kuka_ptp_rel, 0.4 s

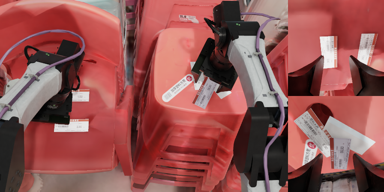R joints 1 132 119 -62 4 29, 480 -234 103, 25 -6 -97, -47 -88 -7, 57. L joints -16 124 95 -62 -21 -107, 411 163 60, 9 34 -94, 100 0 10, 47. Camera 2 -1 928, 47 -6 -88, -3 -100 6

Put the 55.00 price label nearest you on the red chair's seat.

R: PTP_REL {A1 -0.06, A2 1.02, A3 -0.51, A4 0.56, A5 -0.08, A6 -0.14}
R: GRIP(56.2)
